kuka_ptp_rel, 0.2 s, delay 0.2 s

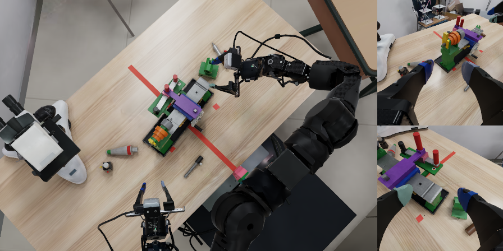R joints 18 54 -46 81 45 20 9, 348 -138 164, 64 61 -46, 69 -73 -1, 72. L joints 46 -59 -11 93 -30 -30 -36, 215 238 218, 75 -61 -26, -63 -78 0, 44. Camera 67 239 1402, 17 -16 -97, -69 -72 0

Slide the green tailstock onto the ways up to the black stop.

R: PTP_REL {A1 1.25, A2 -0.99, A3 -0.31, A4 -4.93, A5 0.17, A6 1.55, A7 -2.44}
L: GRIP(44.0)
